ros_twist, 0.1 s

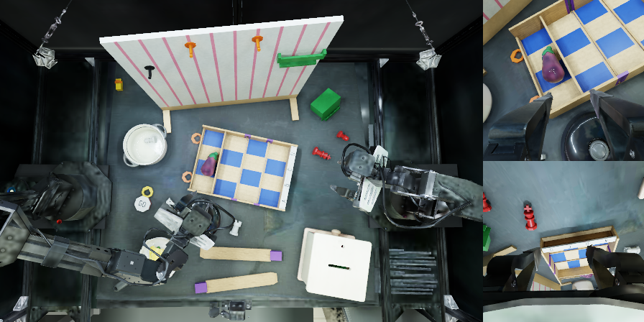R 55 -265 132, 15 54 -83, -92 37 8, 59. L -6 91 115, 68 -34 -65, -57 -81 -18, 37. Camera 15 -2 855, 11 -1 -99, 0 -100 1

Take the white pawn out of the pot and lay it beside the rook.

right_twist: {linear: {x: 0.000, y: 0.000, z: 0.000}, angular: {x: 0.00, y: 0.00, z: 0.00}}
right_gripper: {position: 0.059}
left_twist: {linear: {x: 0.122, y: 0.088, z: 0.030}, angular: {x: 0.31, y: 0.17, z: -0.31}}
left_gripper: {position: 0.037}
